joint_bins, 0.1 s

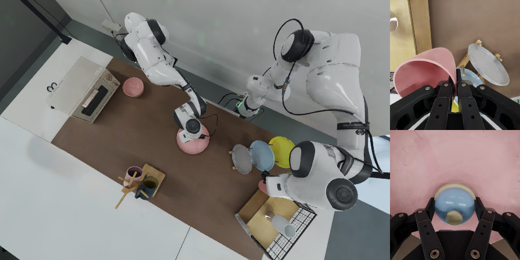R joints 31 37 25 -88 -15 121 51, 421 140 21, -4 1 -100, 17 -99 -2, 66. L joints -1 -10 11 -110 3 105 32, 506 560 292, 6 4 -100, -31 -95 -5, 6. Camera 570 216 967, -19 -10 -98, -46 89 0

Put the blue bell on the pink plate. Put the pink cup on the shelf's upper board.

128 128 129 128 127 128 128 75 130 133 131 133 127 128 133 0
